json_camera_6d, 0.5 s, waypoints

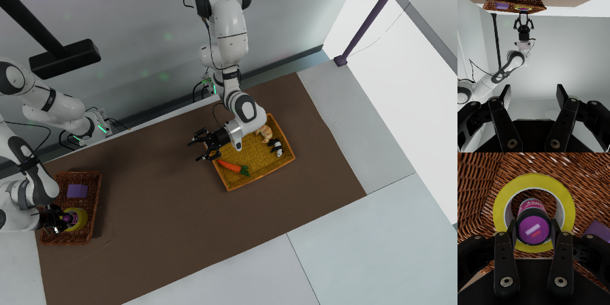R -747 306 1073, 0 29 96, -49 -84 25, 43. L -149 -1 966, -87 47 -14, 50 83 -24, 70. Camera 1204, 0 -29 -96
{"right": {"position": [-0.747, 0.306, 1.073], "rotation": [-0.874, 0.465, -0.137, -0.485, -0.838, 0.250], "gripper": 0.043}, "left": {"position": [-0.149, -0.001, 0.966], "rotation": [-0.004, 0.281, 0.960, 0.495, 0.834, -0.242], "gripper": 0.070}}

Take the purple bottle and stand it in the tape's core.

{"right": {"position": [-0.746, 0.310, 1.079], "rotation": [-0.877, 0.460, -0.140, -0.480, -0.840, 0.253], "gripper": 0.066}, "left": {"position": [-0.149, 0.000, 0.966], "rotation": [0.000, 0.284, 0.959, 0.493, 0.834, -0.247], "gripper": 0.070}}
